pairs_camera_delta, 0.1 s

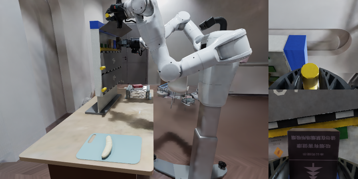R -113 -346 1031, -98 2 17, -17 10 -98, 55. L -146 -410 770, -77 -17 62, 0 -96 -26, 20. Camera 447, 0 -96 -27

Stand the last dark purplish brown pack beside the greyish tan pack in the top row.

R: position x=-11 y=-13 z=+4 rotation rx=+8.2 ry=+0.0 rz=+1.5 grip=-7 | L: position x=+0 y=+0 z=+0 rotation rx=+0.0 ry=+0.0 rz=-0.1 grip=-4
